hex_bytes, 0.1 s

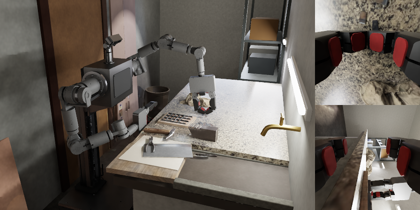R -22 786 2009, 41 1 91, 0 -100 1, 106. L 348 802 1995, 15 99 -4, -92 15 37, 1. Camera 798, 0 34 94, 100 0 0

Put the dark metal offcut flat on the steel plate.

8008008008008008000008097FD80B7FF7FF7F4FFF
